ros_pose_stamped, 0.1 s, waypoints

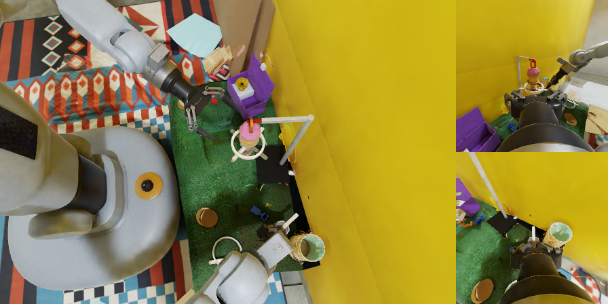R 583 -230 81, 50 28 -82, 48 -88 0, 9. L 480 39 243, 66 -69 -31, -72 -69 -1, 99. Camera 422 -247 848, 7 34 -94, 98 -19 0
right_pose: {position: {x: 0.5828, y: -0.2300, z: 0.0813}, orientation: {x: -0.925, y: -0.237, z: -0.288, w: 0.075}}
right_gripper: {position: 0.0092}
left_pose: {position: {x: 0.4800, y: 0.0390, z: 0.2433}, orientation: {x: 0.742, y: -0.320, z: 0.543, w: 0.229}}
left_gripper: {position: 0.0993}

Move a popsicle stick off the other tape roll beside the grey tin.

right_pose: {position: {x: 0.5818, y: -0.2312, z: 0.0747}, orientation: {x: -0.923, y: -0.244, z: -0.288, w: 0.074}}
right_gripper: {position: 0.0046}
left_pose: {position: {x: 0.4801, y: 0.0392, z: 0.2424}, orientation: {x: 0.745, y: -0.318, z: 0.540, w: 0.230}}
left_gripper: {position: 0.1018}
